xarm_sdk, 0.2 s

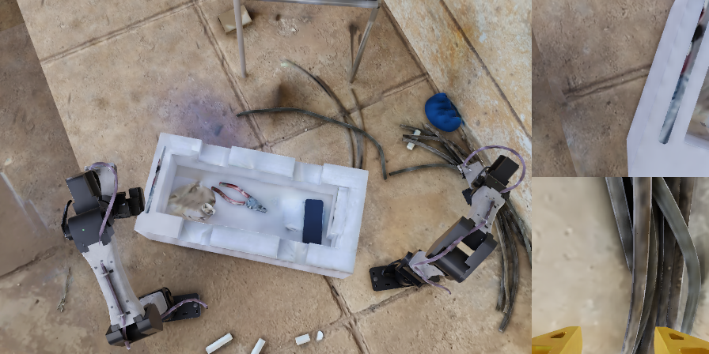R 188 -618 79, 6 -38 -92, 22 -90 38, 35. L 275 398 312, 46 -1 -89, -1 -100 0, 94. Camera -56 59 1511, 27 -3 -96, -14 -99 -1
right.set_servo_cartesian([188.1, -618.1, 79.3, 157.7, 1.8, 12.9])
right.set_gripper_position(315)
left.set_servo_cartesian([275.3, 398.4, 311.8, 179.8, -27.3, -0.4])
left.set_gripper_position(850)

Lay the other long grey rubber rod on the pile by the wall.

right.set_servo_cartesian([189.2, -604.3, 108.5, 156.2, 0.8, 12.3])
right.set_gripper_position(317)
left.set_servo_cartesian([275.3, 398.4, 311.9, 179.8, -27.3, -0.4])
